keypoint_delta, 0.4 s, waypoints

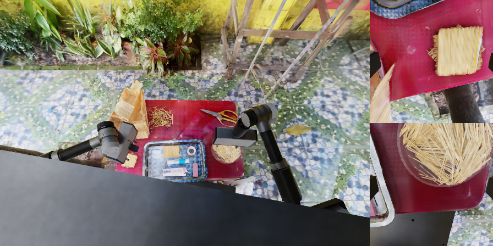R 187 766 229, 0 100 1, 100 0 -7, 82. L -252 805 219, 0 100 1, -30 1 -95, 82. Base. Head 10 66. Camera 900, 0 91 41, 100 0 0

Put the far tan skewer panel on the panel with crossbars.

R500499500504501500495501501 L508489504503499504500500495 B500500499
